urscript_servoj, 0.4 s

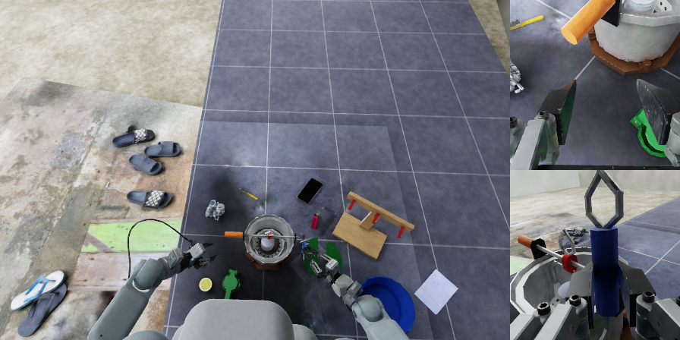R joints -95 40 18 97 38 30 -26, 366 -199 292, 73 67 -13, 68 -74 -2, 20. L joints 87 -43 -26 -113 -15 23 36, 360 167 245, 45 -60 -66, -81 -58 -3, 51. Camera 73 -28 1434, 49 3 -87, 4 -100 -1
servoj([-1.6603, 0.6967, 0.3182, 1.7010, 0.6617, 0.5231, -0.4464]) # right
rq_move(205) # right
servoj([1.5243, -0.7442, -0.4495, -1.9784, -0.2546, 0.3943, 0.6318]) # left
rq_move(127) # left

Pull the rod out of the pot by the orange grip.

servoj([-1.6203, 0.6807, 0.3340, 1.9205, 0.6700, 0.3977, -0.4757]) # right
rq_move(255) # right
servoj([0.9396, -0.6937, -0.1323, -1.6865, -0.1595, 0.2703, 1.1048]) # left
rq_move(130) # left
